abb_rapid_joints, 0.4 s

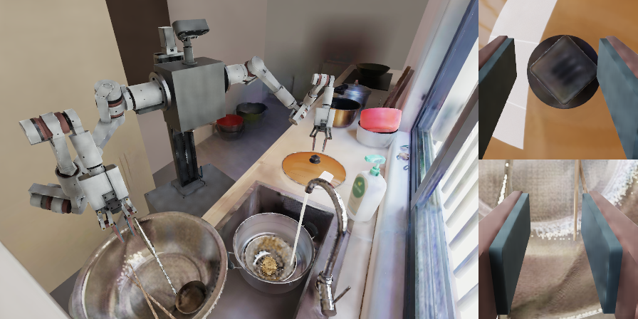R joints 155 -47 -93 -93 49 141 7, 475 -536 195, 24 1 -97, 0 -100 -1, 25. L joints -124 -58 111 -120 -61 108 12, 522 347 121, 22 -36 -91, -86 -51 -1, 39. Camera 979 -579 713, -61 55 -56, 67 74 0
T_ROB_R: MoveAbsJ [155.4,-47.1,-93.2,-92.6,48.7,140.9,7.2], vmax, fine, tool0;
T_ROB_R: g_MoveTo 24.6;
T_ROB_L: MoveAbsJ [-124.2,-58.1,110.6,-119.6,-61.2,107.7,11.9], vmax, fine, tool0;
T_ROB_L: g_MoveTo 38.6;

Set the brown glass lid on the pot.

T_ROB_R: g_MoveTo 24.8;
T_ROB_L: MoveAbsJ [-125.1,-57.7,110.6,-116.0,-64.8,107.5,21.4], vmax, fine, tool0;
T_ROB_L: g_MoveTo 58.4;
